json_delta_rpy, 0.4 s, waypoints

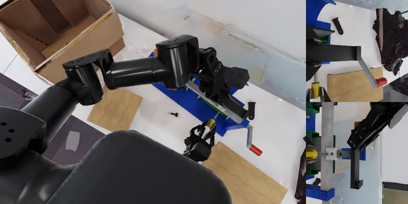R 315 -140 223, 95 -16 -26, -16 -99 0, 17. L 409 -129 284, -11 -70 -71, -99 15 1, 32. Camera 159 20 966, 17 9 -98, 47 -88 0

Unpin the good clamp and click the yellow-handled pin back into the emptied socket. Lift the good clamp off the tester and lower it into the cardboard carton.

{"right": {"position": {"x": 4.7, "y": -0.7, "z": 2.2}, "rotation": {"roll": 0.0, "pitch": -0.4, "yaw": 0.0}, "grip": 0.00}, "left": {"position": {"x": 0.9, "y": 25.4, "z": 43.0}, "rotation": {"roll": 1.2, "pitch": -0.1, "yaw": 2.0}, "grip": 0.20}}
